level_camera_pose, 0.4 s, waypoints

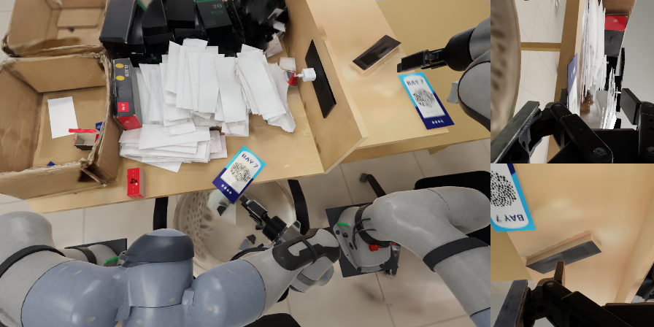R 449 457 431, -6 87 48, -99 2 -15, 88. L 33 817 157, -72 15 68, -11 -99 10, 60. Camera 852, 4 94 34, 100 -5 0
R612614358494587548401502485088 L508704289428515568489401510060

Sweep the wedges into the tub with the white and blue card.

L514700284427514567489401509060
